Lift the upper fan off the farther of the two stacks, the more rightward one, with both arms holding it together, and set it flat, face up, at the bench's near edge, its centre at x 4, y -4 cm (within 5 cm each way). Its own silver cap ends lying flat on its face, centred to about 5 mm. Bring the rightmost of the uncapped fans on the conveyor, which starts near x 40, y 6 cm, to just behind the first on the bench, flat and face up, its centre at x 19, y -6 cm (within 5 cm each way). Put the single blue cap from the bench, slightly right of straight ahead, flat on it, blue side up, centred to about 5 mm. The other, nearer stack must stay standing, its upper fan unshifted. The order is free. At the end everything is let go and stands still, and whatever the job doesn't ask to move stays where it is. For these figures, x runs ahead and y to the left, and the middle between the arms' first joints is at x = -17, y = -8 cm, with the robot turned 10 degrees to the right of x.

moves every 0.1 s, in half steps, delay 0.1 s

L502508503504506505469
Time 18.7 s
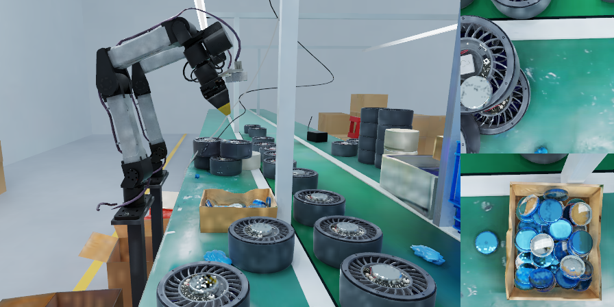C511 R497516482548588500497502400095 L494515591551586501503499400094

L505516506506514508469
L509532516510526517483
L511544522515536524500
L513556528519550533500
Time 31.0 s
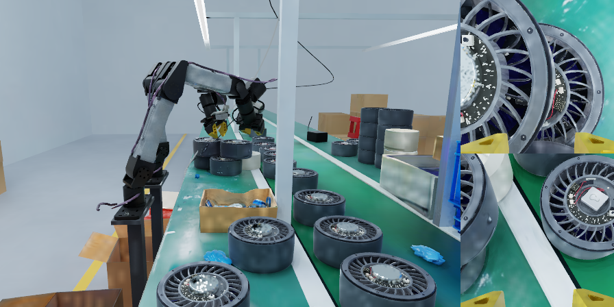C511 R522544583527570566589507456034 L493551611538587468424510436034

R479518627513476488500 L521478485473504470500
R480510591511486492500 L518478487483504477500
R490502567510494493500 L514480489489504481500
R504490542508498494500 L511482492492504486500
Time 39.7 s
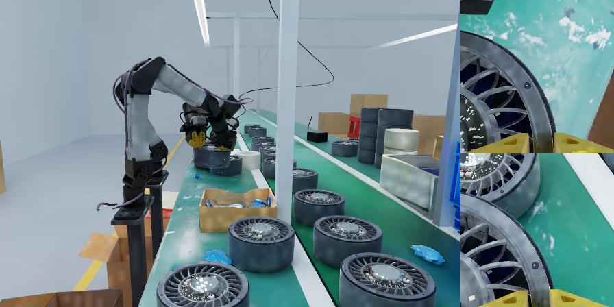C511 R494557565523571567589512457010 L471555560524577440412492453013

R466488416511500477490 L464514420498500484490
R484512447509496478490 L482536449496496488490
R503524473509494476490 L500550470498494487490
R522520496511492472490 L516548488497494482490
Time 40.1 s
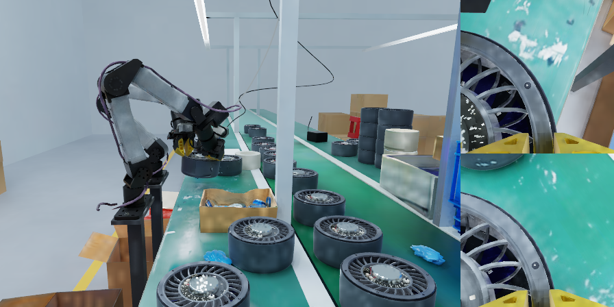C511 R484565550524572565587514452010 L461562546521577439409492458013

R530514507512490469490 L523542498499492481490
R535500514512490469490 L530530503500492480490
R536492516512490469490 L531522505500492480490
R535482514511490472490 L529510506500494483490
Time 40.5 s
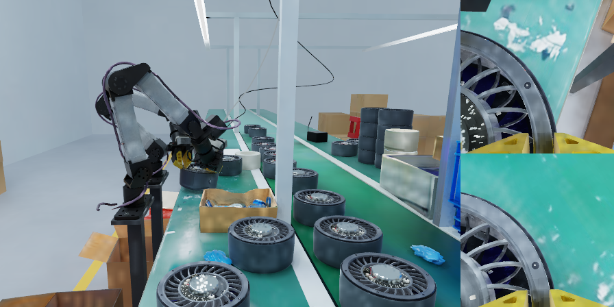C511 R484574549525571565587513452010 L461572545522576439409493458013

R526486511509490478490 L520508503498494487490
R519490509507492482490 L512506503498496491490
R512494506505492486490 L508506501498496494490
R509494506503494488516 L506500501499496496514
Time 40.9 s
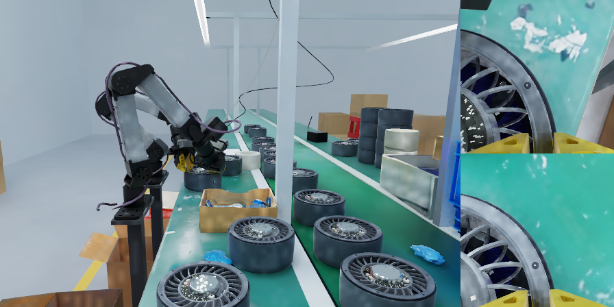C511 R487574550529567568588508454010 L464574546527575440410498457013

R505494504503494490516 L503498500499498496514
R507490502502494493518 L502492499498498497517
R504488502502496496506 L503488498496498495505
R504488502 L503488498496498495500
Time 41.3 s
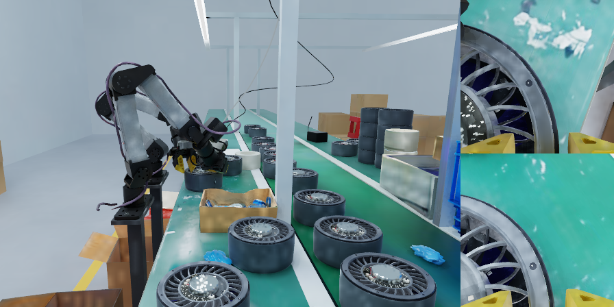C511 R487575550530566569589506455027 L464575546528576441410498456027

R502488503 L503488498496498495500
R502488503 L503488498496498495500
R502488503 L503488498496498495500
R502488503 L502488496495500496500
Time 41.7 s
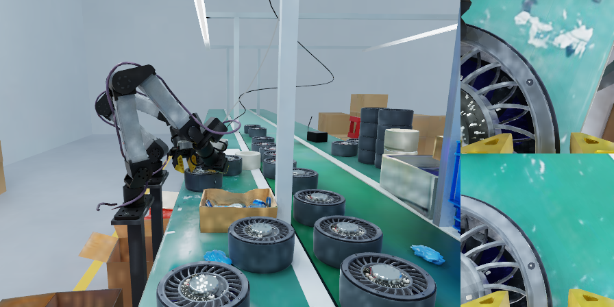C511 R487575550531566569589505455030 L464575546528576441411499455029

R502488503 L502488493495500496500
R502488503 L502488493495502496500
R504488505 L505488494495502496500
R505488504 L504490495495502496500
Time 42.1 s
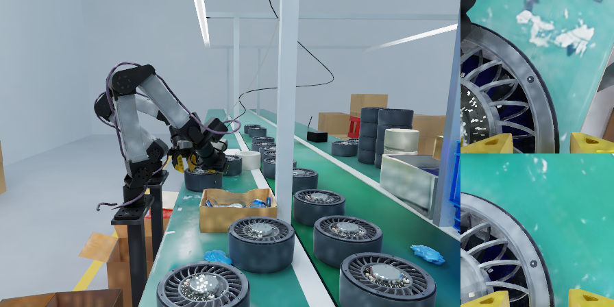C511 R487575550529566569590506456030 L464575547529576442411499455029

R505488504 L502490493495502496500
R506488505 L502492493
R506488505 L504492495
R506488505 L503494498
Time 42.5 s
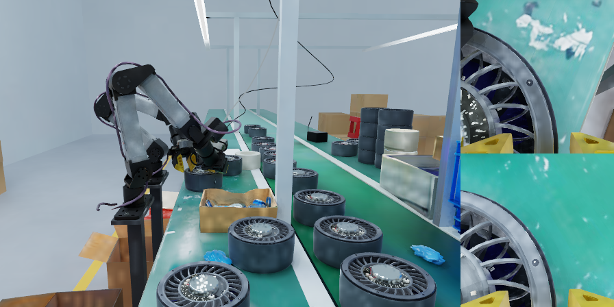C511 R487575550529566569590506457030 L464574546529575441411499455029

R506488505 L503496498
R506490505 L504496499
R506490505 L504498499
R505490504 L504498499
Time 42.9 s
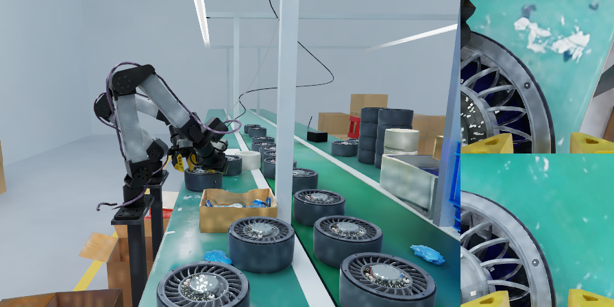C511 R487575550529566569590506457030 L463574546529574440411498455029

R505490504 L503498500
R505492504
R505492504
R504496502
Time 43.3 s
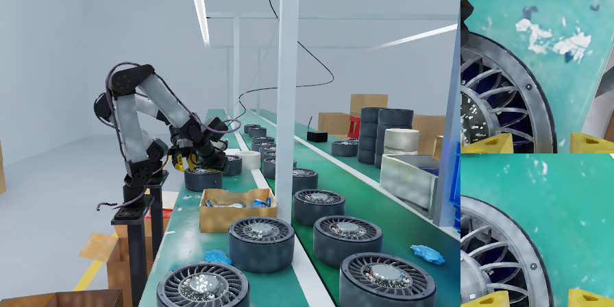C511 R487574550530566569590505457030 L464574546529574440411499455029

hold
hold
hold
hold
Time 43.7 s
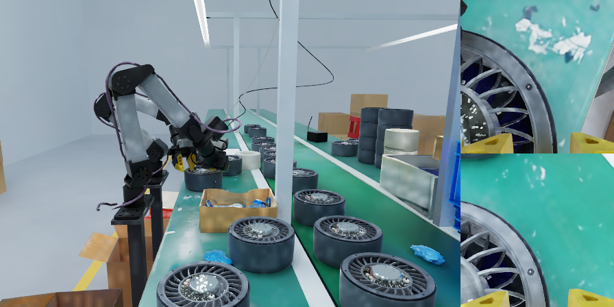C511 R488573550530565570590505457030 L464574546529574440411499455029

R499490496 L498480504
R500476490 L495460506
R503460480496500501500 L497432527500490503500
R503454470492498503500 L496420542499480508500
R503464450478492504536 L513436572499454516500
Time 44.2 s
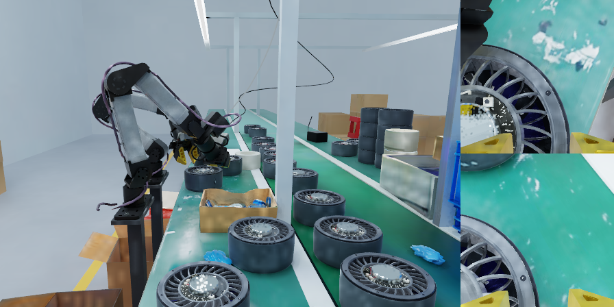C511 R489567549532563570590503456030 L467565549536573441413503451029

R500482433466486508536 L527460587497436522500
R497508415451478511519 L551492596494418529508
R493528406441472514500 L575504601493406530508
R492548394427468516500 L611512604495396526500
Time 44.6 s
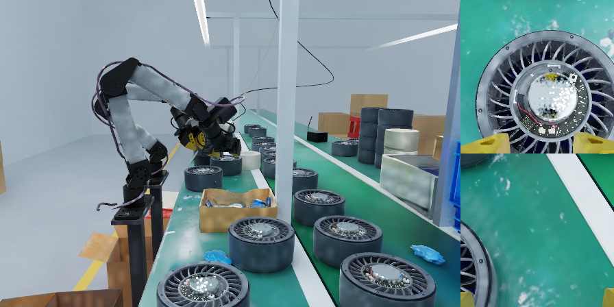C511 R496558541533569564591494459065 L474556564550574455435498424035

R491558383419464518500 L643514610500388520500
R489556377417464516500 L667514615503380515500
R489548374417462516500 L678512620506376511500
R487552381423466517500 L683506624506372505500
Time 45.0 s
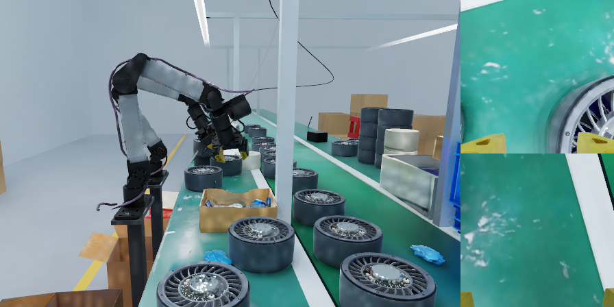C511 R501560526526587542595483476065 L493560579553582479479488403037

R489556387426468517500 L680502626510370503500
R482572409440474517500 L668502620510378503500
R479584428455480516500 L652510612508386504500
R477586452469486515500 L619518594508408504500
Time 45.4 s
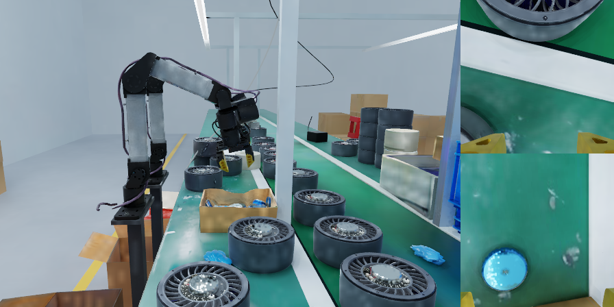C511 R503565513522596518597478494065 L521562596551586509535490407037

R475588466479492515500 L590524578508426507500
R478576477485496513500 L550528555507448510500
R481564481488498511500 L531528542507464512500
R481548484490498510500 L503526528507476512500
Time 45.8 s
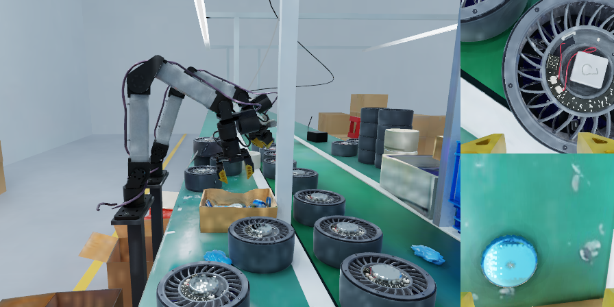C511 R503574510520597512598480499065 L538562606547585525562489422037

R478540484489500513500 L490524520507484512500
R475534483491500514500 L481524514507488512500
R473534483492500516500 L483522515506490511500
R471534484490500517500 L487522512507490510500
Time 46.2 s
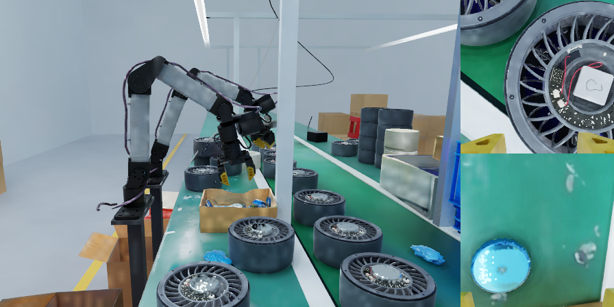C511 R504575510522597512597478499065 L539563607544585527566490425037

R470534483490500517500 L487520512507492510500
R472530486491500514500 L490520510506492508500
R476518488494500512500 L492514509505496506500
R485506493498500507500 L495508504
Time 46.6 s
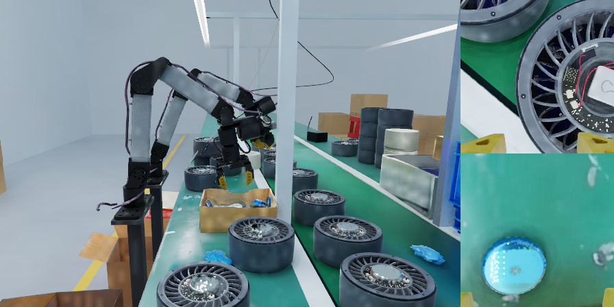C511 R502579508518598509598482500065 L538565609541586530568493427037

R493502498
hold
hold
hold
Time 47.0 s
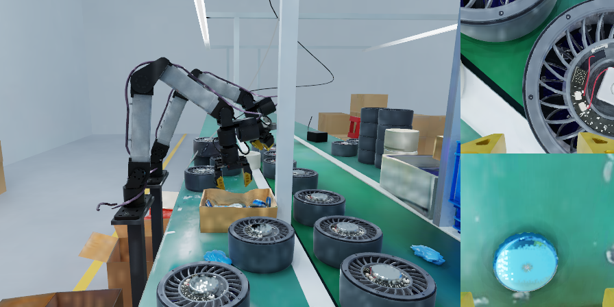C511 R501579508515598508599485500065 L537565609540586532569495428037

hold
R499510496500500503500 L505508496498500501500
R498520491498500507500 L509516496498498504500
R499534488498500511500 L514530505498496507500
R499542488497498512500 L515538514498494507500
R501540492497498512500 L511538522498494507500
R505536496498498511500 L509536526499494506500
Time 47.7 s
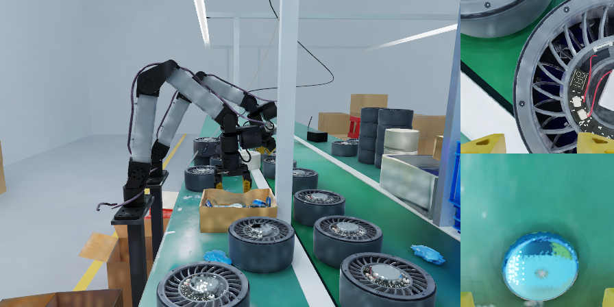C511 R499585505507600506600493500065 L539571609536588531570497429037

R510528500499498508500 L510528527499494506500
R514522502499500506500 L510522530500494503500
R518512504 L509514526
R518516504 L504508519501496502500
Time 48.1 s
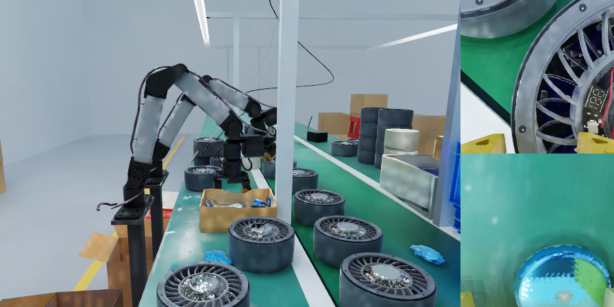C511 R498590505500600505600500500065 L540576611532590531571499430037

R518516504 L503506515
R518516504 L502506513
R518514504 L499506513
R518514504 L498506511
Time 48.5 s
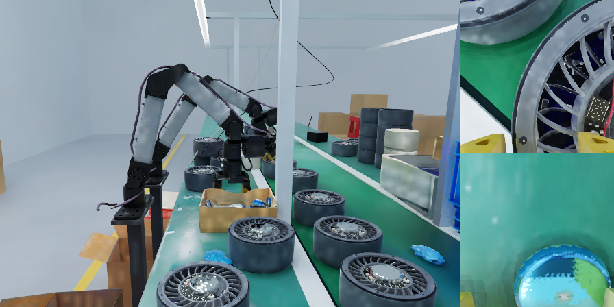C511 R498590505499600505600501500065 L541577612532589531571499430037

R518516504 L497506512
R518516504 L497506512
R518516504 L496506511
R518514504 L497506510
R518514504 L496506505
R518514504 L497506502
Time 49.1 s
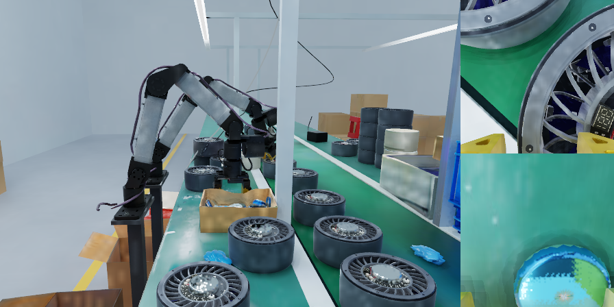C511 R498590505499600505600501500065 L541577613532589532572499431037

R518516504 L496506501
R518514504 L497506500
R518514504 L497506500
R518514504 L497506500
R518514504 L497506500
R518514504 L497506500
R518516504 L497506500
R518514504 L497506500
R512502503500500497460 L497506500
R507490502500500497460 L497506500
R502490503500500503461 L497506500
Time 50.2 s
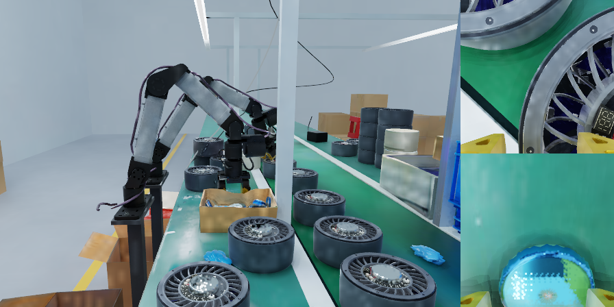C511 R499590505501600505600499500037 L541577613532589532572499431037

R512490503501500502482 L497506500
R515494504501500502491 L497506500
R516498505 L497506500
R511502504 L497506500
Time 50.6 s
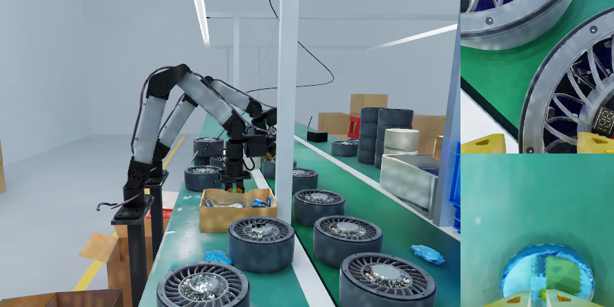C511 R500590505500600504600500500007 L541577613532589532572499431037

R508506504 L497504500
R508510504 L497504500
R508516504 L497506500
R508514504 L497506500
R508514504 L497506500
R508514504 L497506500
R508514504 L497504500
R508514504 L496506501
R508514504 L497506500
R508514504 L497506500
R508514504 L497506500
R506500505500500497540 L497506500
R505486504500500497540 L497504500
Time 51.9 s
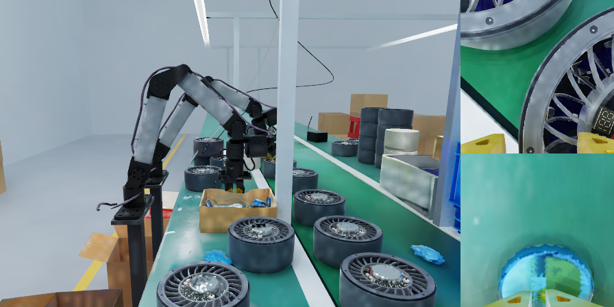C511 R499590505498600504600502500016 L541577613532589532572499431037

R514484505501500494540 L497506500
R536484508502500486525 L497506500
R544486510501500482516 L497506500
R556488508501500477505 L497506500
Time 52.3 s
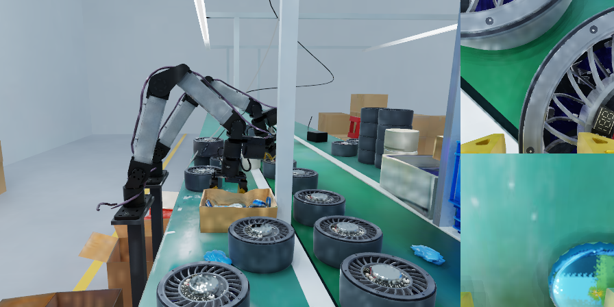C511 R493588504489599504599511500067 L541577613532589532572499431037

R557492510502500476500 L497506500
R554494510502500479500 L497506500
R536500508502500486500 L497506500
R525504507501500492500 L497504500
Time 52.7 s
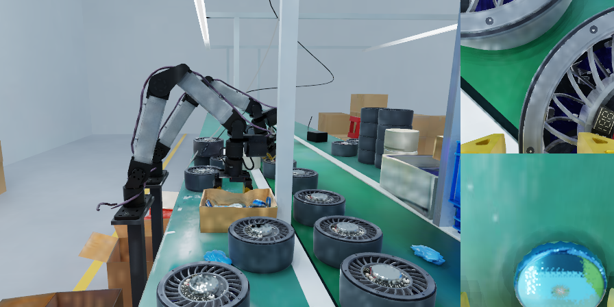C511 R498589505496600505600504500070 L541577613532589532572499431037

R519508506501500492500 L497506500
R515512504501500494500 L497506500
R512512503 L497506500
R507516502 L497506500
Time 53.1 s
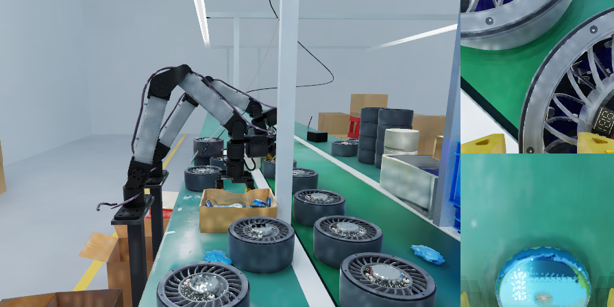C511 R500590505499600505600501500070 L541577613532589532572499431037

R504512502 L497506500
R504506502 L497504500
R504502502 L497506500
R504502502 L497506500
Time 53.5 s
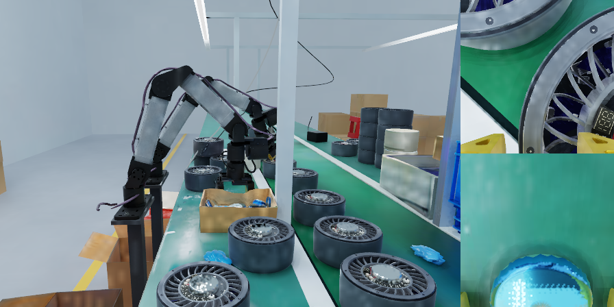C511 R500591505499600505600501500070 L541577613532589532572499431037

R504502502 L497506500
L497506500
L497506500
L497506500
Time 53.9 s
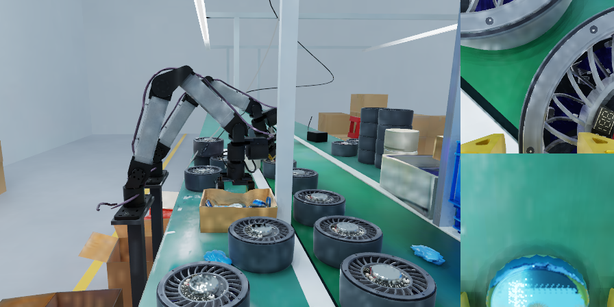C511 R501591505500600505600500500070 L541577613532589532572499431037

L497506500
L497506500
R498502501500500500482 L497504500498500501482
R498502501500500500482 L497504500498500501482
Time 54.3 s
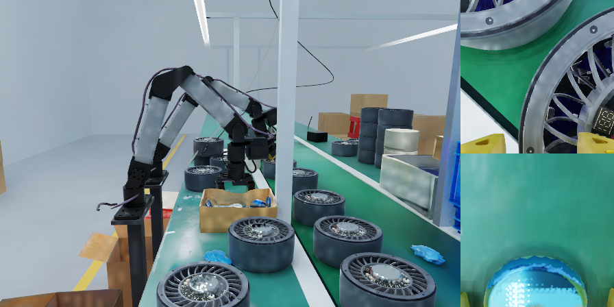C511 R501592505500600505600500500066 L541577613532589532572499431033

R497502500500500500478 L494504499498500501480
R496502501498500501487 L495504496498500501489
R496502501498500501493 L496504495498500501494
R497502500498500501495 L498504491
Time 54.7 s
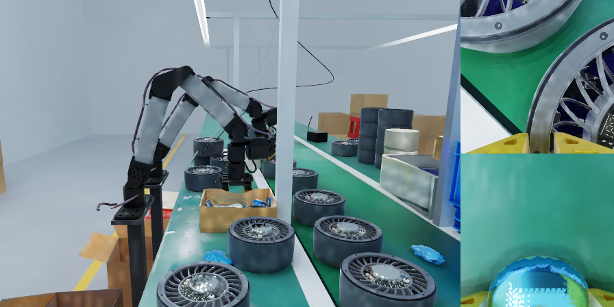C511 R501592505501600505600499500045 L541577615531589533573500432013

R496502498498500501495 L498504491
R496502498498500501495 L498504491
R496502498500500500505 L497504492497502502488
L497504492
L497504492
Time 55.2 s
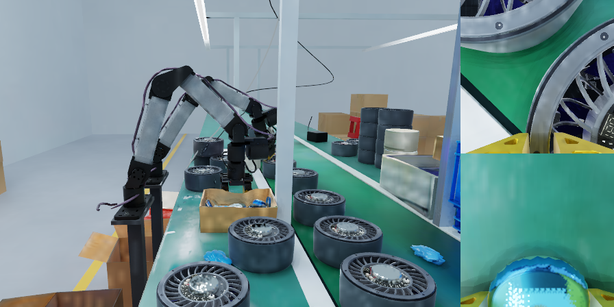C511 R501592505501600505600499500045 L541577615531589533574499432013

L497504492
L498504494
R497492500500500497500 L496494495
R497484500501500494500 L498482497
R499468498502500489500 L494466495498504501490
R499450498503500483500 L487448492
R506426501504504475500 L466442480500512500490
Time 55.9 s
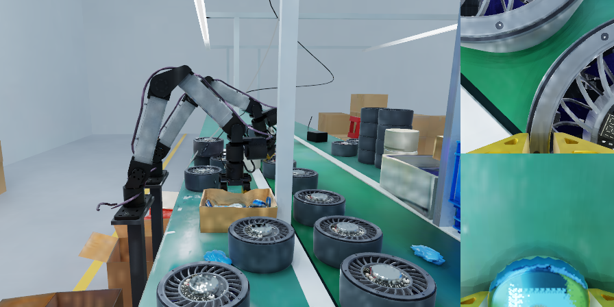C511 R500591505501600505600499500045 L541577614531589533574499432012

R515406504506506468500 L443436470500516500490
R516406505507520472500 L412436458500524500490
R511416504507534482500 L384440444499530506490
R505434504506548495500 L363448425499538513490
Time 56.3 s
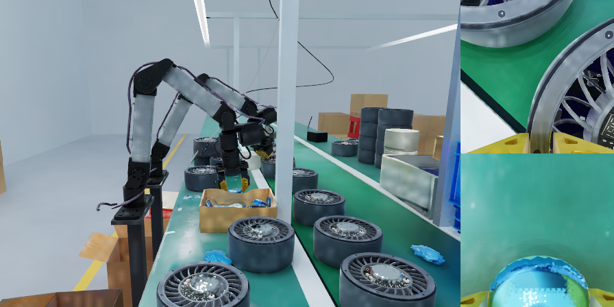C511 R501581505514599506599487496045 L538574612538587532571494430012

R506436505506558501500 L354462414500542517490
R513432508506566501500 L370478397501542522490
R512434509507572502500 L399488383502542516490
R506444505506572505500 L447486378501538504490
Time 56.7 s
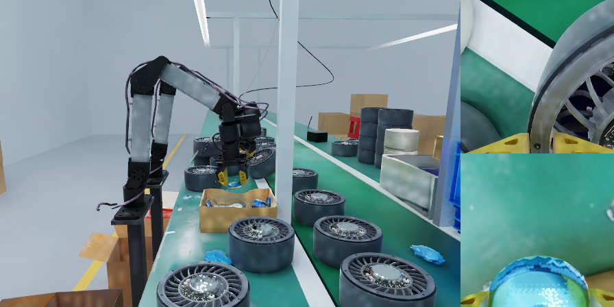C511 R500576505513599504596489474045 L521571602538589527560498420012

R500500500500500500500 L500500500500500500490
R500500500500500500500 L500500500500500500490
L507498520497494500490
R512488503 L508488524
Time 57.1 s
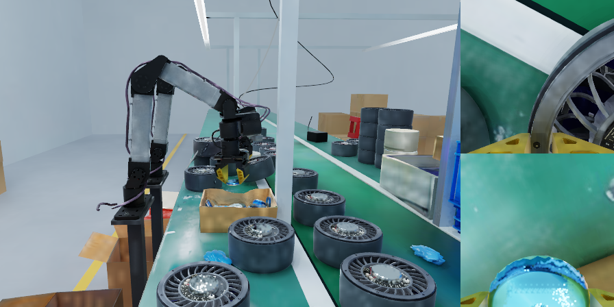C511 R499574505509600502590492458046 L517574593535591522552500415011

R514484505502500493500 L504484519
R514484505502500493500 L503484518
R514484505502500493500 L503482518
R514484505502500493500 L505482516505498496490
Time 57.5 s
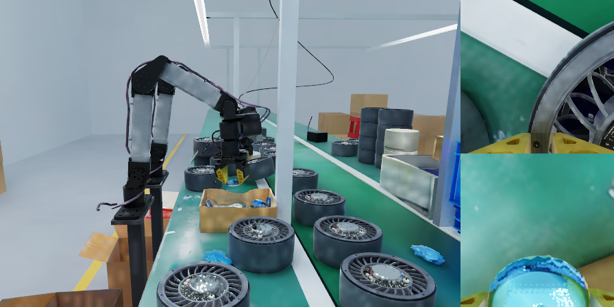C511 R499574505509600501590492458046 L517574594535591521553499415011

R514484505502500493500 L505482516506498498490
R522476509504486485500 L503474515503498500490
R529468513506472478500 L503466515502500503490
R526462511505496484500 L504452509498500507490
